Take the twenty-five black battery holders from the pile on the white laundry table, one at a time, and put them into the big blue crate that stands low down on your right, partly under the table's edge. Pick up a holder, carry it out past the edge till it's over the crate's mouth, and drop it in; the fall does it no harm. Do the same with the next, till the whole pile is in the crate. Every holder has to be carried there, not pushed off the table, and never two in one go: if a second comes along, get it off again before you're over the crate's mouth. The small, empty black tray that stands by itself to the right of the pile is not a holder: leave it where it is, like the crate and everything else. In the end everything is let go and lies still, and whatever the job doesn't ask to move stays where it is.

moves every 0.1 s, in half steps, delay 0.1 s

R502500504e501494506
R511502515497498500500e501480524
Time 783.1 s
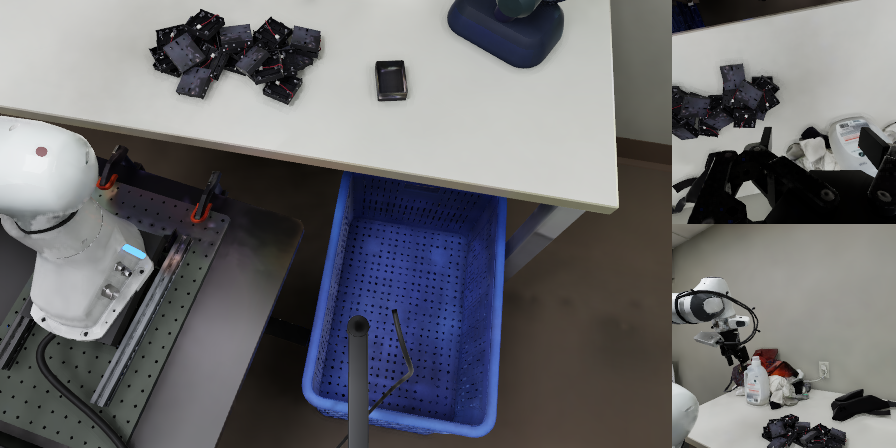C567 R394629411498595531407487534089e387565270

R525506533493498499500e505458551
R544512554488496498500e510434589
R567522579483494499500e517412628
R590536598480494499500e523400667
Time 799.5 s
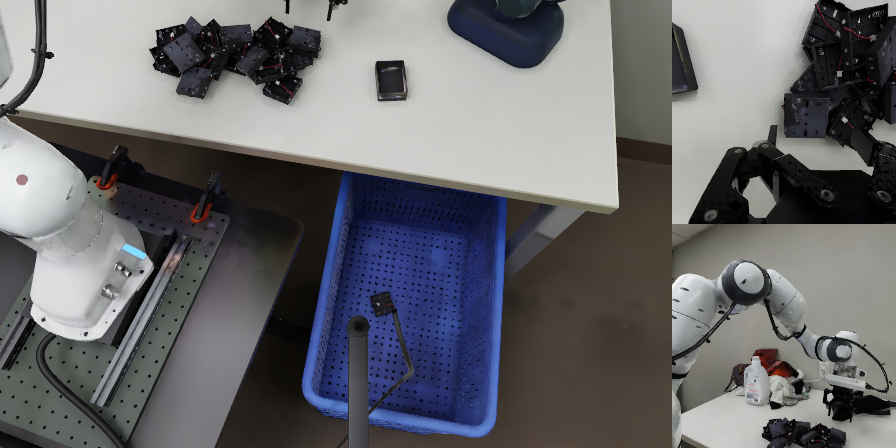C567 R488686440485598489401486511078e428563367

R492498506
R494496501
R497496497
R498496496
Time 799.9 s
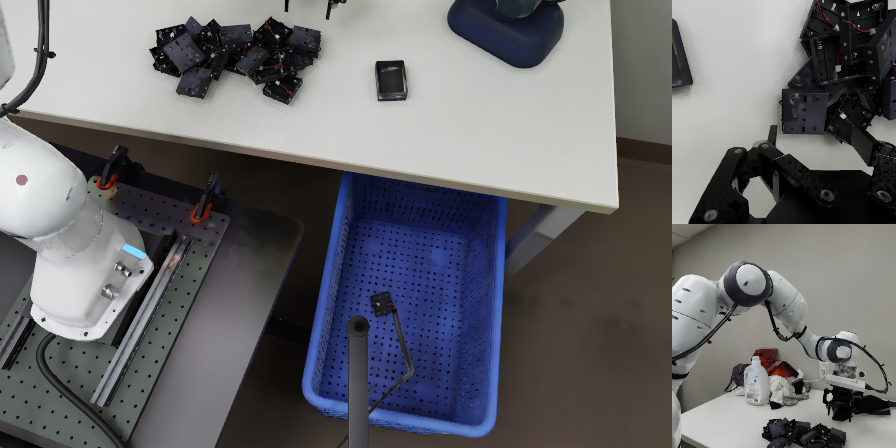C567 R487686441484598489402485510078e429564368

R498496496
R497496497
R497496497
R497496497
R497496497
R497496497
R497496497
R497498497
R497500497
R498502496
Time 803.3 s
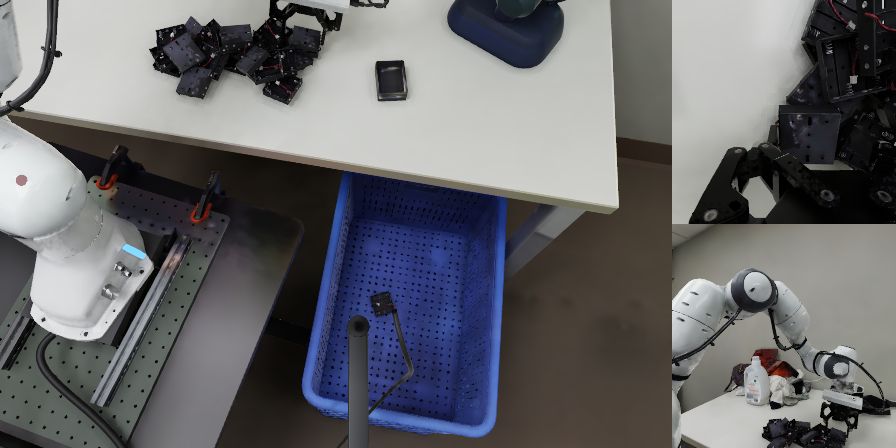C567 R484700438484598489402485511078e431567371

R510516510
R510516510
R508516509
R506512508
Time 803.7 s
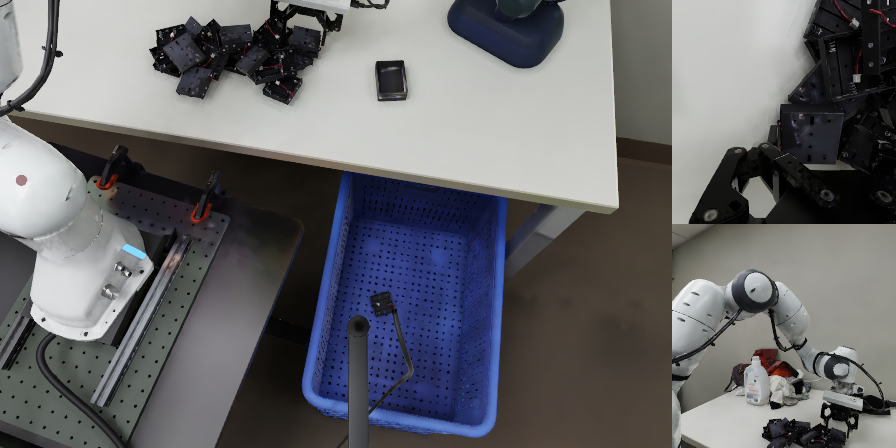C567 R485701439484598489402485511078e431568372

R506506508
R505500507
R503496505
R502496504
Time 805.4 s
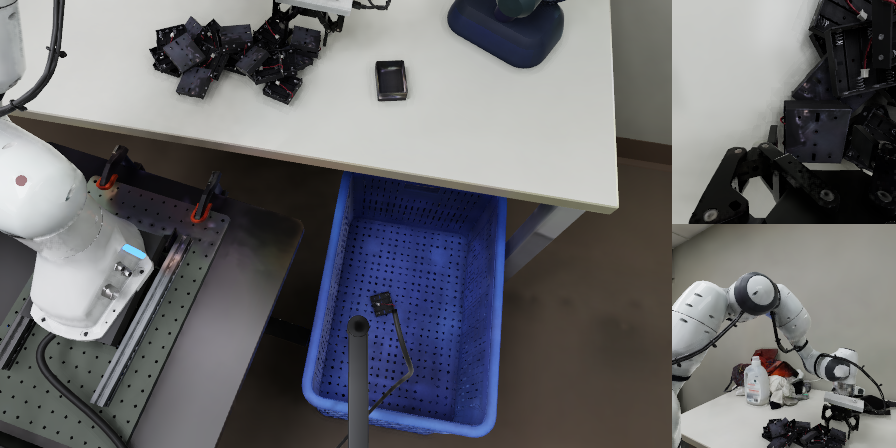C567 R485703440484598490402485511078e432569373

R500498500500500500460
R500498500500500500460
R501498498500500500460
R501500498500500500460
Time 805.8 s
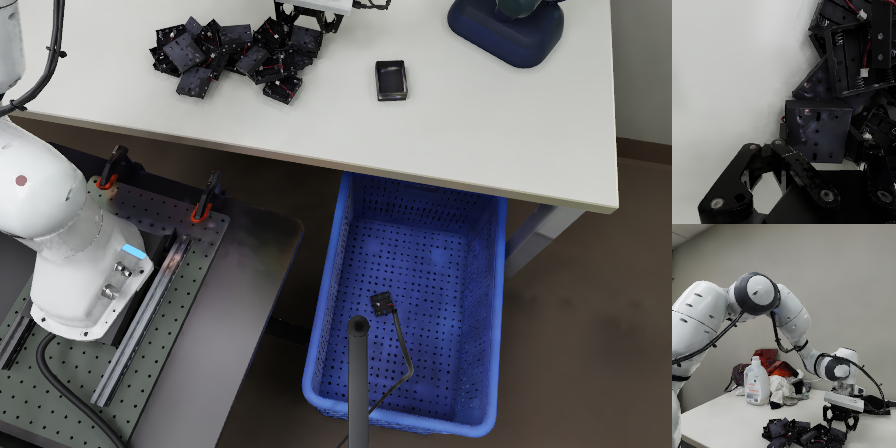C567 R485703440484598490402485511059e432569373

R501500498500500500460
R501500498500500500460
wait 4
R498500499
hold
hold
hold
R499454502
R502408501
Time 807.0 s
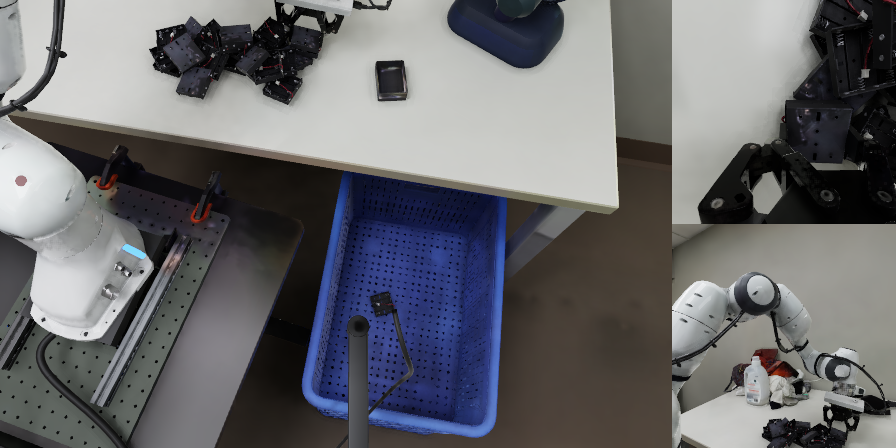C567 R486702440484598490402485511059e431568372

R503392503
R504390501
R505424494
R503460490
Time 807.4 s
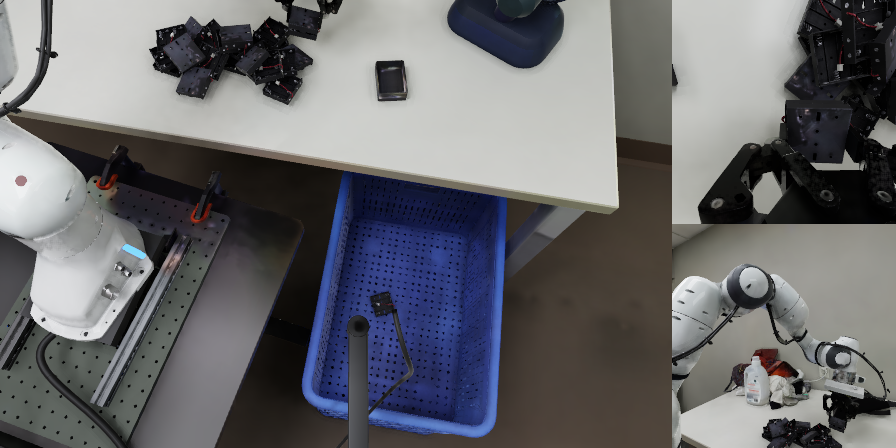C567 R485690441482598491402483510059e430565369

R505488488
R505500488497502495490
R505502488497502495490
R505502488497502495490
R505502491
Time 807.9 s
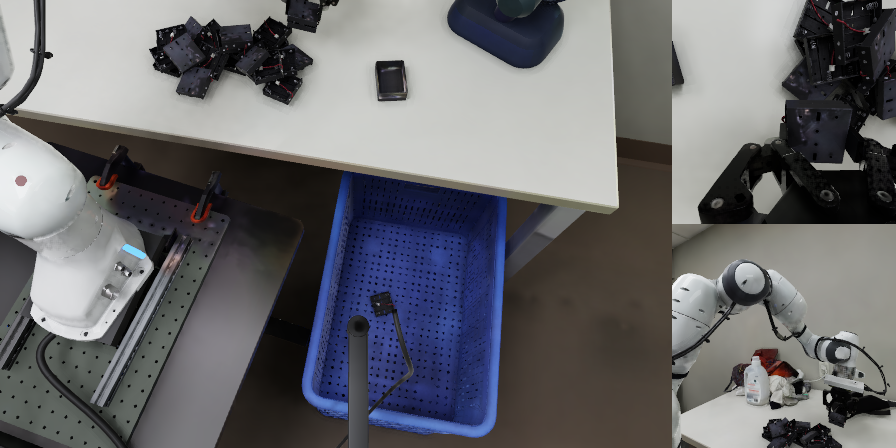C567 R485686441482598491402483510059e429563367

R502500494
hold
hold
hold
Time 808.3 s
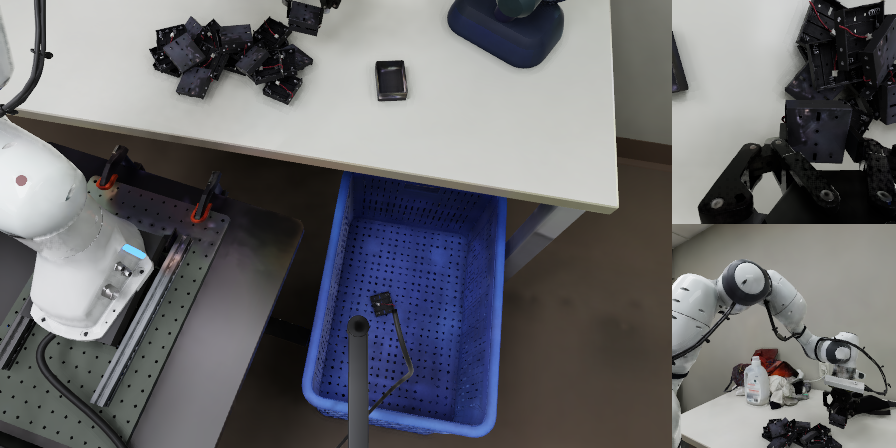C567 R486687440483598489402485511059e428563367

hold
hold
hold
hold
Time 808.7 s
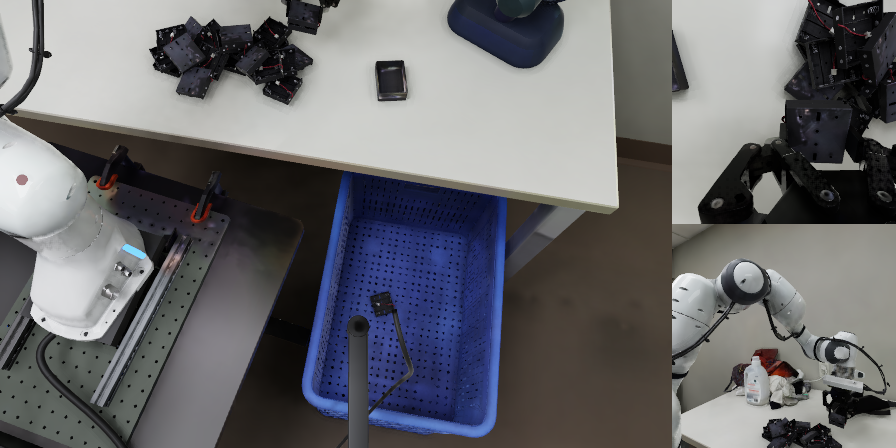C567 R486686440484598490402485511059e428563367

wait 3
R506502499500504500490e504502501
R519502495500518497490e506502499
R540502489498538493490e510502498
R561502480499558489490e514502493
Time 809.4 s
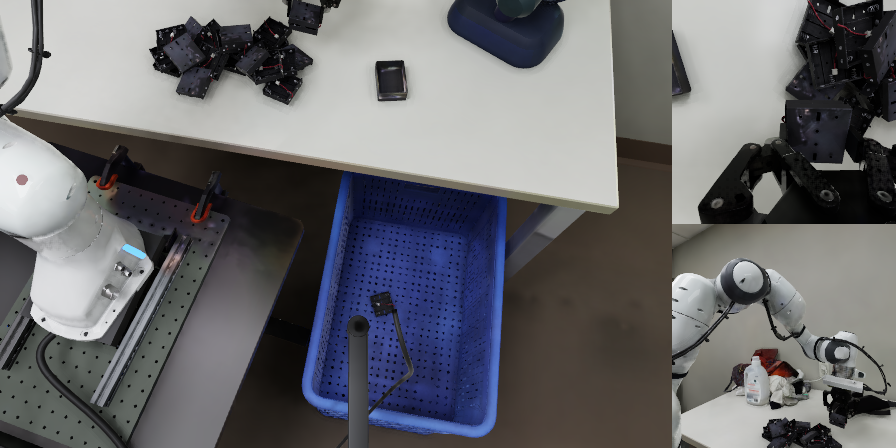C567 R487686440485598491402487516059e428562366

R576504474500572487490e518502491
R581504471500578487490e520502488
R577504470502578488490e520502488
R564502475502568491490e518502491
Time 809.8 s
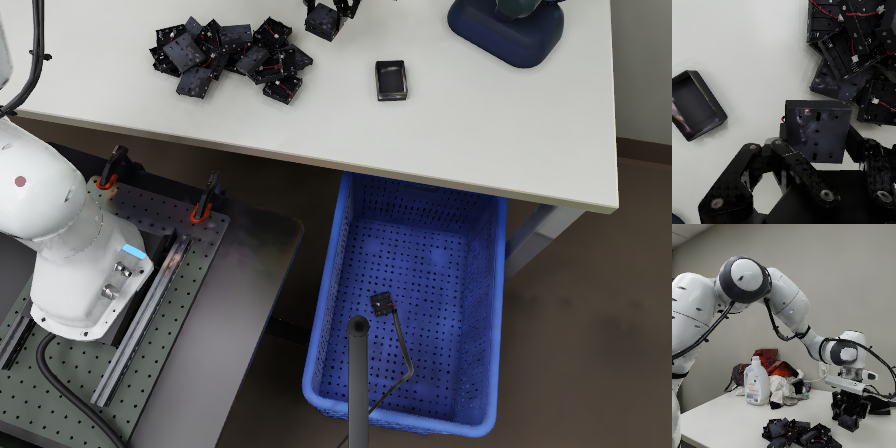C567 R498686436490599495413494548059e430562365

R545504483502552494490e514502493
R522504492501530498490e510502498
R508504499502516501490
R500504503502508501490
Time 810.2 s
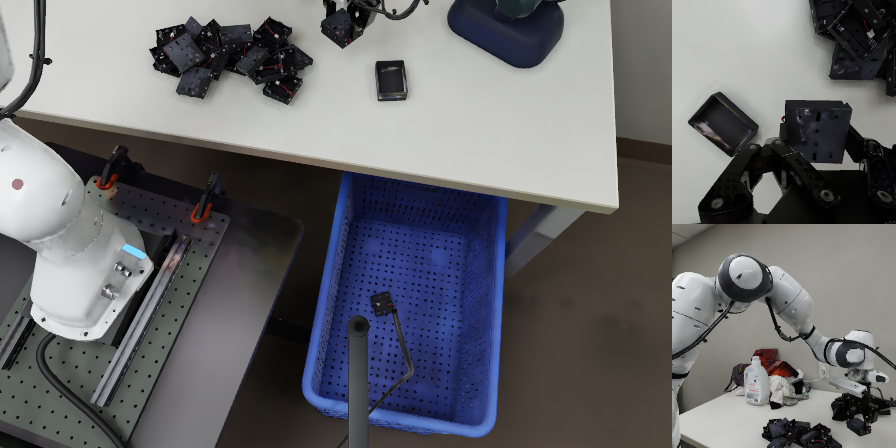C567 R505686432493600497427497568059e431562364

R499504504
R499504504
R499504504
R499504504
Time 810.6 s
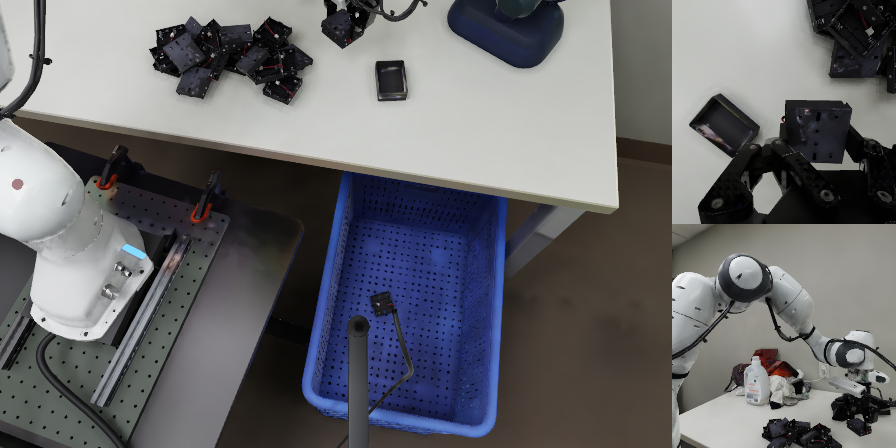C567 R505686432493600497428497570059e431562364

R499504504
R499504504
R500502503
hold
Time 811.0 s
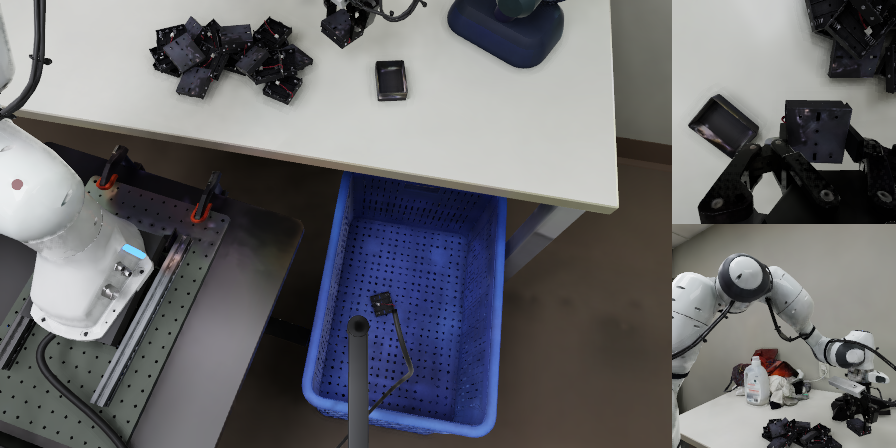C567 R505686433493600498429496570059e431562364

hold
hold
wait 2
R502526507504498493490
R502544510506498487490
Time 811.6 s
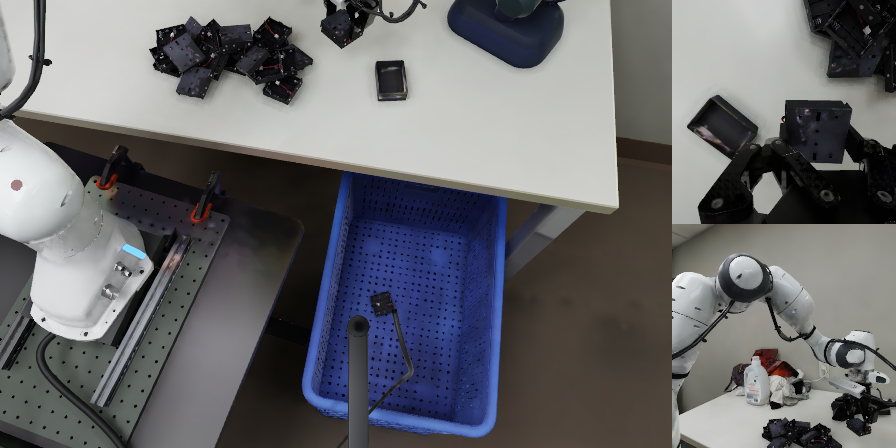C567 R505686433493600499429496570059e432563364

R501558511508498484490
R496548505505500488490
R497540503503500487490
R499530504503500487490
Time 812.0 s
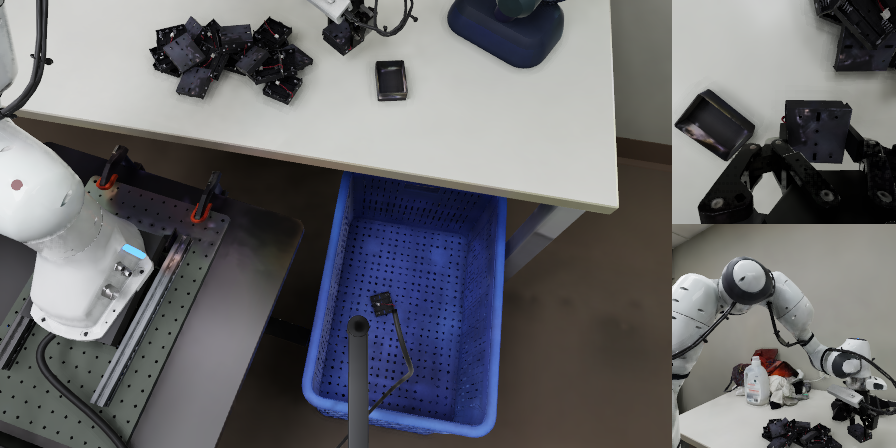C567 R506694435500600503429498570059e432564365

R499524504503500487490
R497522503502500488490
R499520502500500490490
R500520500500500490490
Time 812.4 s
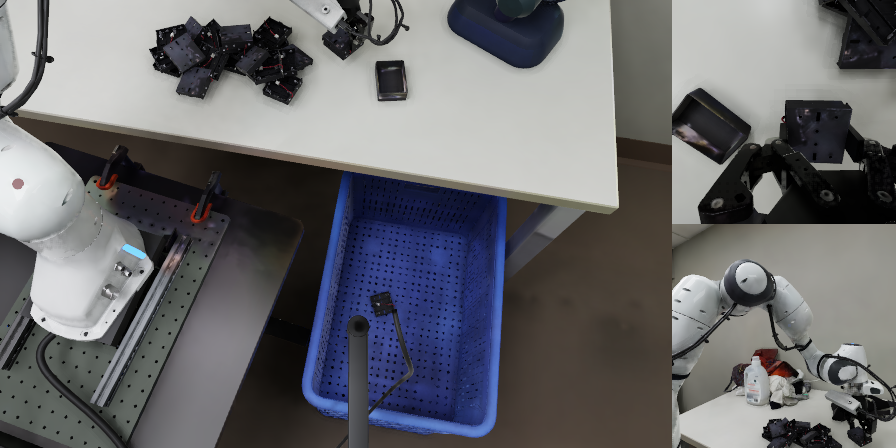C567 R505697436504600505429499570059e432565367

R501520498500500490490
R501520498500500490490
R501514498499500492490
R500508497498500493490
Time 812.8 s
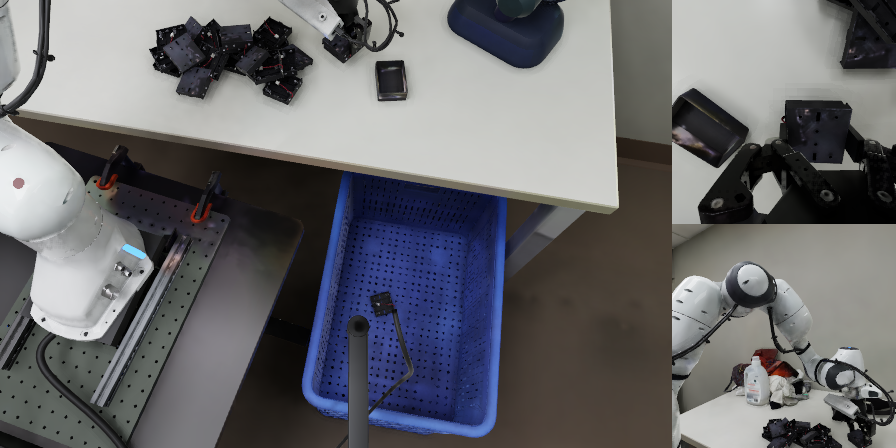C567 R506700436507600507429500570059e432565368

R500504497
hold
R502500494
R502500494
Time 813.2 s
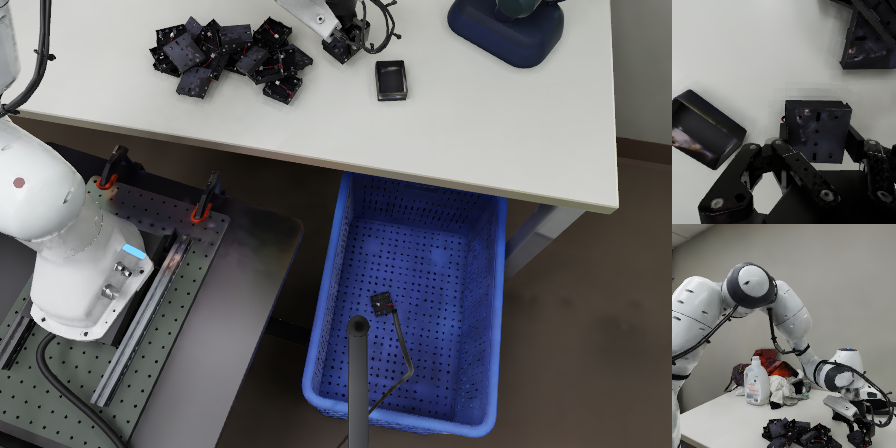C567 R505701437508599507429500570059e432566368

R502500494
hold
hold
R501504498
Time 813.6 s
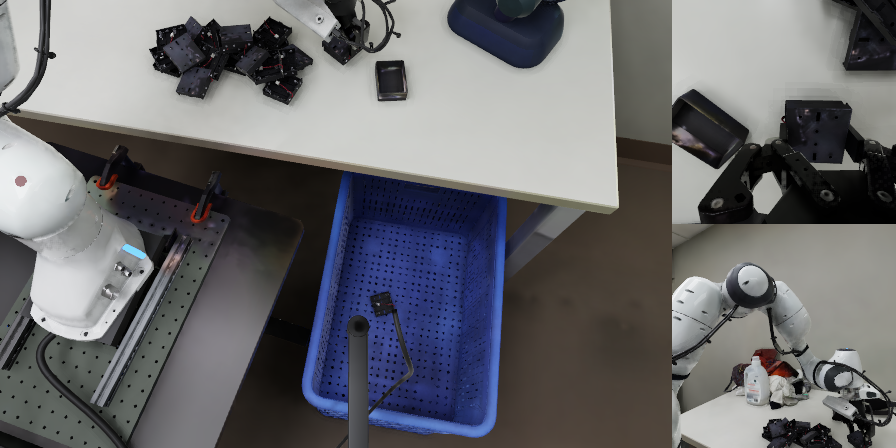C567 R505701436509599506429502570059e431566368

R500510500
R500512500
R502518501
R502520501
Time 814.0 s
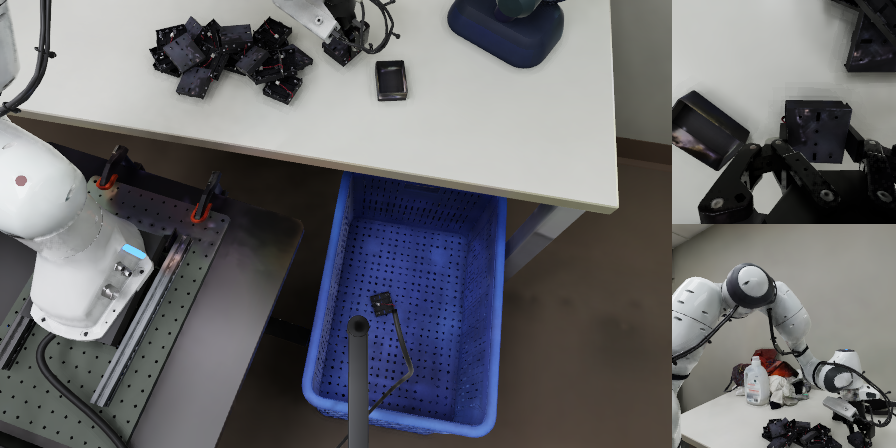C567 R505702436510599506429503570059e431566369

R500518503
R500520503
R501520506
R501518506
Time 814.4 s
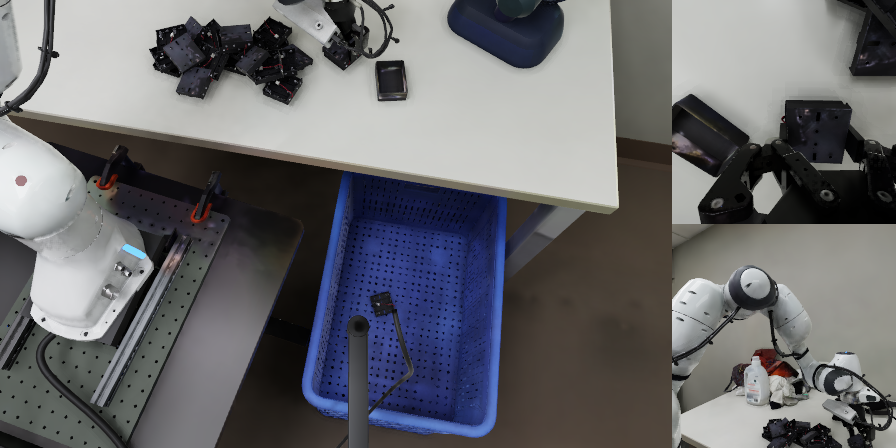C567 R506704435510599505429504570059e432567370

R499518507
R499520507
R499522507
R499522507
R500500500500500500490
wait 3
R500500500500500500514
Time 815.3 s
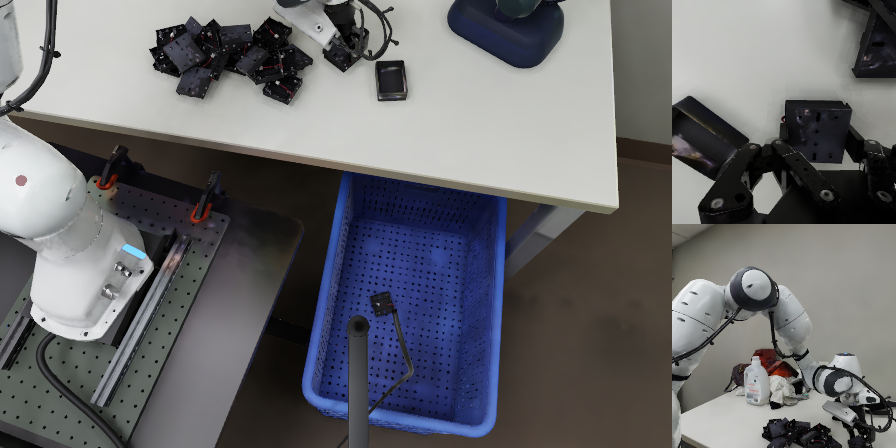C567 R506705435511599505429504570059e432567370

R500500500500500500511
R499496502494500513511
R497490500488500524500
R499490502488500524500
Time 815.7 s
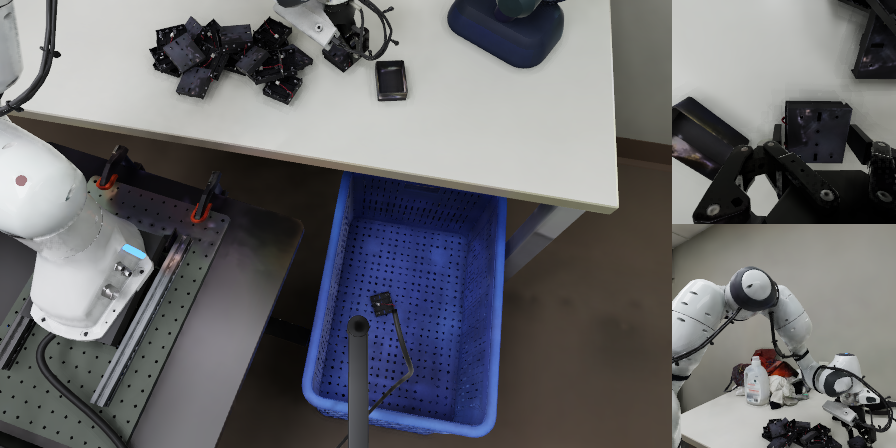C567 R505705434509600504429504570070e432567370

R506492508493500518500
R504498511498498512500
R500506510500498510500
R497506510501498508500
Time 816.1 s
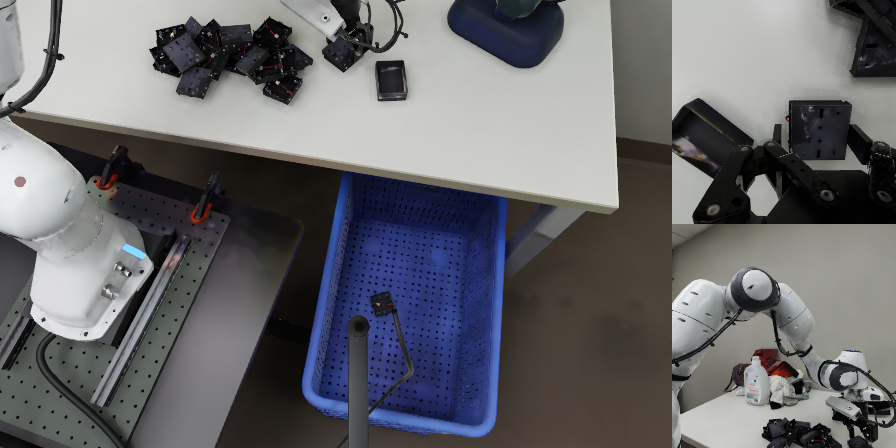C567 R506704434504600500429503571070e433568370

R497504510501498508500
R500502510502498507500
R501500506501498506500
hold
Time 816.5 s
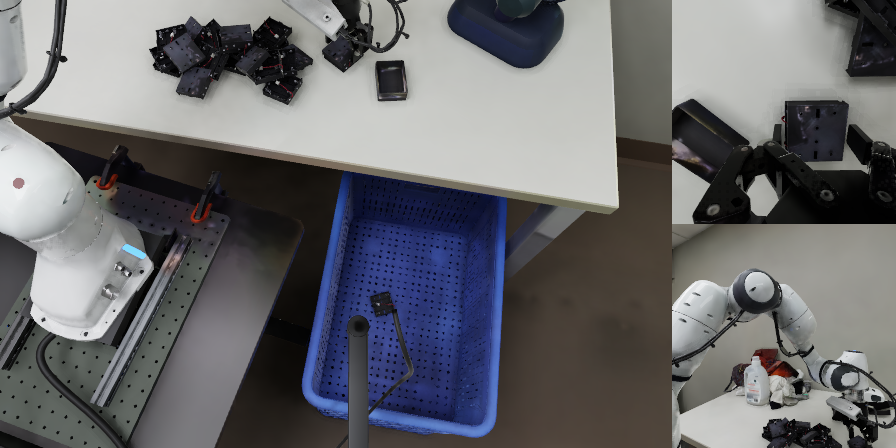C567 R505704435501600500429501571070e434569371

hold
hold
hold
hold
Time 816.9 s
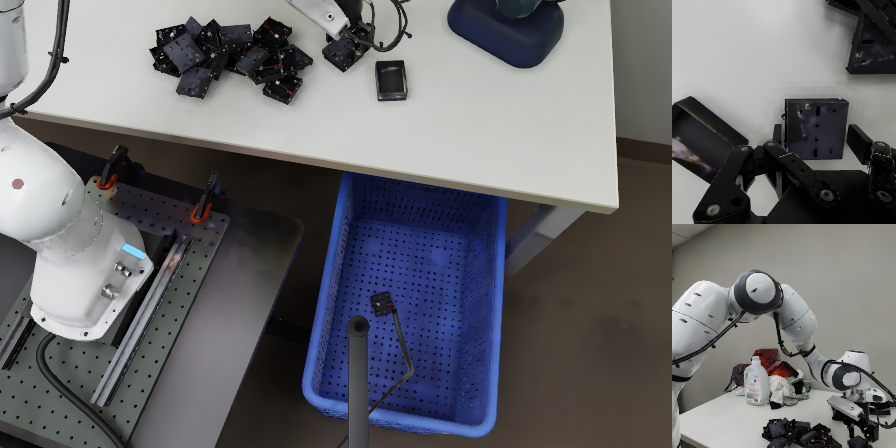C567 R506704435500600500429500570070e435569371

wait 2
R498502499500500500460
R498502499500500500460
R498502499500500500460
R498502499500500500460
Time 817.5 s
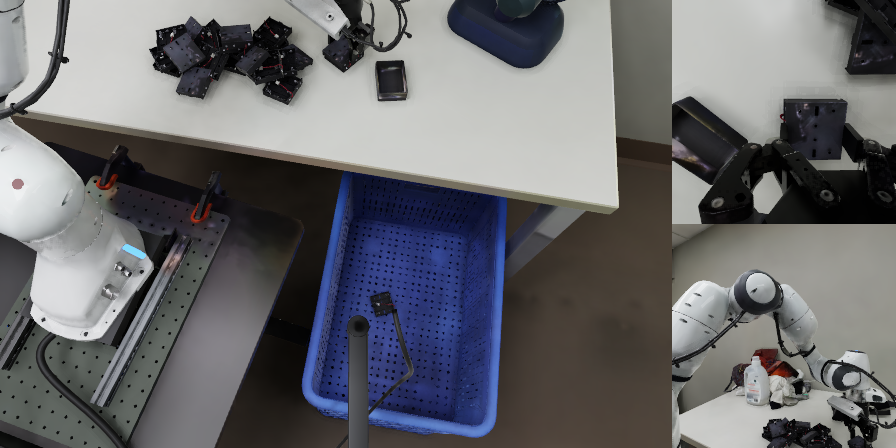C567 R505704435500600500429500570058e435569371

R498502499500500500460
R498502499500500500460
R498488499
R498474499
R498442499
R498408499
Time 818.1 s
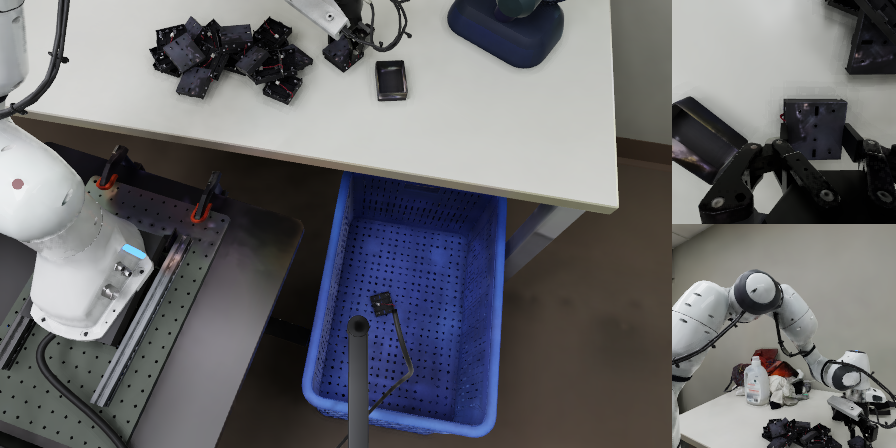C567 R505704435499600500429500570058e435569370

R500394497
R499394494
R499424492
R499454489
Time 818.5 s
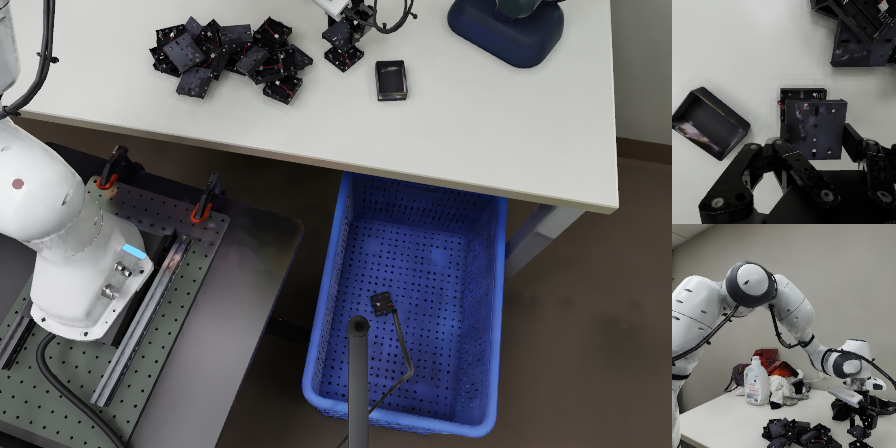C567 R505692437498600501429498570058e432565367

R499478489
R500488487
R500490487
R500490487
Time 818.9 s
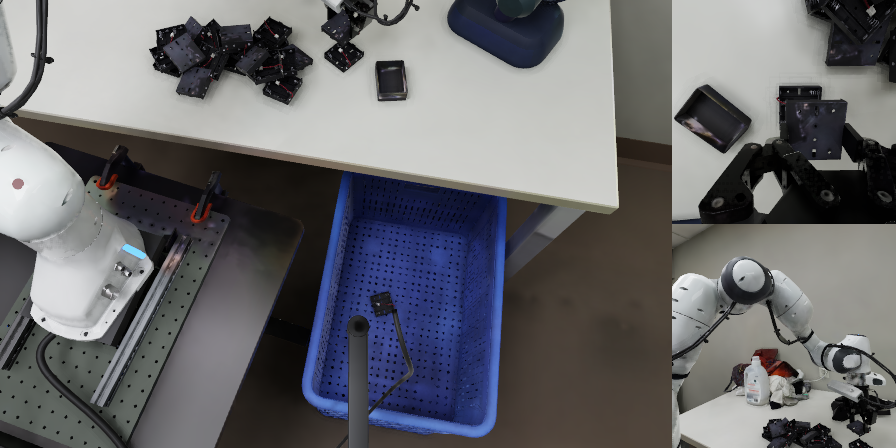C567 R505689436498600501429498570058e431563365

R499490489
R498490493
R497492495
R495494496
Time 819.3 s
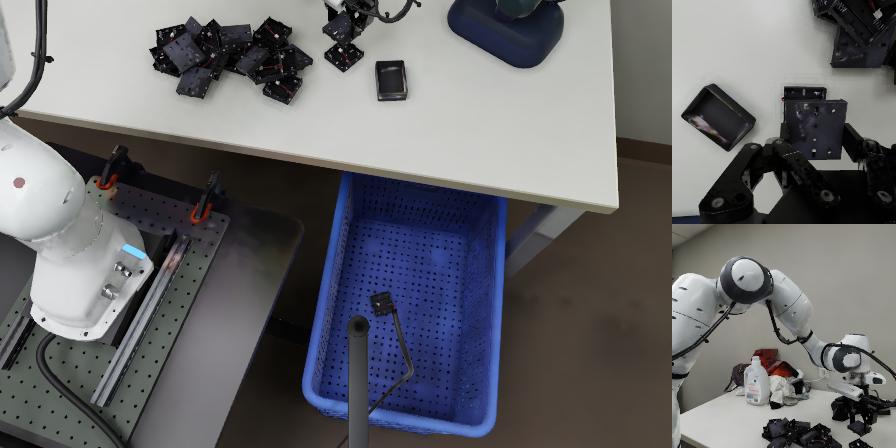C567 R506689435499600500428500569058e431563365

R497496497
hold
hold
hold
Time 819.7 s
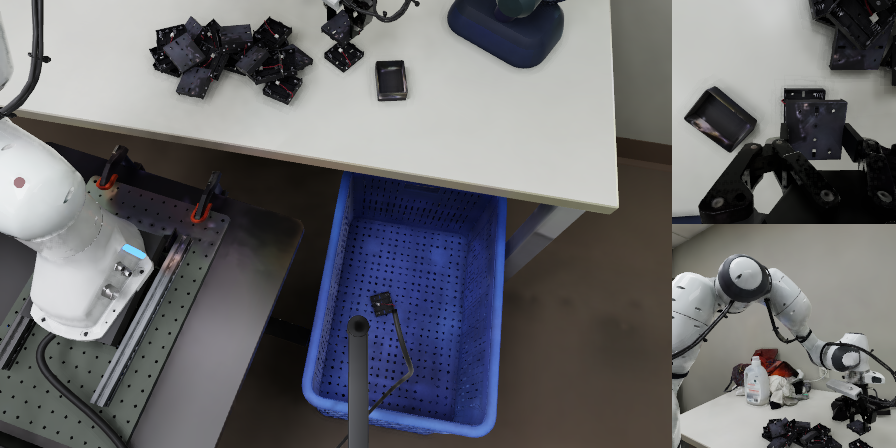C567 R505688435500600500429500570058e430562364

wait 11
R539498449501518498490e508494484
R620488306500564497490e523478441
R614488311500560497490e523478441
R654476158500604497490e526458389
